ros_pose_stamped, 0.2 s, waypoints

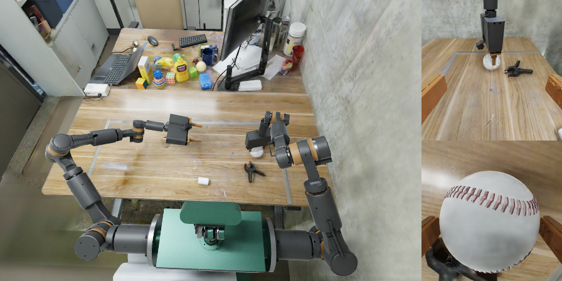R 484 -221 59, 0 0 -100, 25 -97 0, 72. L 475 76 213, 1 -97 -26, -100 0 -1, 72. Camera -95 -14 1099, 51 3 -86, 4 -100 -2
right_pose: {position: {x: 0.4837, y: -0.2212, z: 0.0589}, orientation: {x: 0.992, y: 0.128, z: -0.001, w: 0.001}}
right_gripper: {position: 0.0720}
left_pose: {position: {x: 0.4749, y: 0.0761, z: 0.2134}, orientation: {x: 0.560, y: -0.561, z: 0.434, w: 0.428}}
left_gripper: {position: 0.0720}

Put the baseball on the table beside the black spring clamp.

right_pose: {position: {x: 0.4837, y: -0.2213, z: 0.0648}, orientation: {x: 0.992, y: 0.128, z: -0.001, w: -0.001}}
left_pose: {position: {x: 0.4758, y: 0.0765, z: 0.2138}, orientation: {x: 0.564, y: -0.560, z: 0.430, w: 0.428}}
